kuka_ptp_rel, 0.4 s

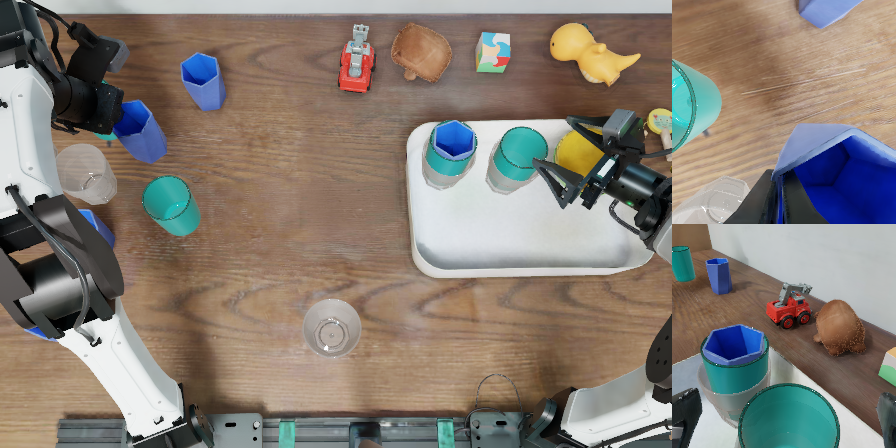R joints -27 102 51 12 -74 -37, 402 -276 179, 63 75 -18, 76 -65 -1, 87. L joints 20 124 114 -66 17 37, 465 375 154, 32 -18 -93, -33 -94 7, 5. Camera 35 51 906, 32 -1 -95, -1 -100 1

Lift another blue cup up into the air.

R: PTP_REL {A1 0.02, A2 -0.11, A3 -0.05, A4 0.22, A5 -0.11, A6 -0.06}
R: GRIP(87.5)
L: PTP_REL {A1 0.13, A2 0.87, A3 4.91, A4 -4.10, A5 0.27, A6 0.07}
L: GRIP(0.0)
